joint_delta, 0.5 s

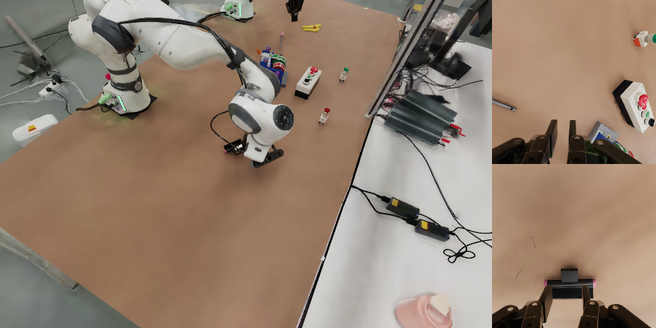R joints -33 48 33 -85 -11 100 30, 578 -557 72, -43 23 -87, -48 -88 0, 38. L joints -78 -20 61 -162 30 177 -96, 424 300 182, 35 -37 -86, 71 -49 51, 17. Camera 859 -1163 863, -24 55 -80, 88 47 6

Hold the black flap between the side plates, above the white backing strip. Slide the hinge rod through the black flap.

R499500500500500500500499 L430362662507386465496499
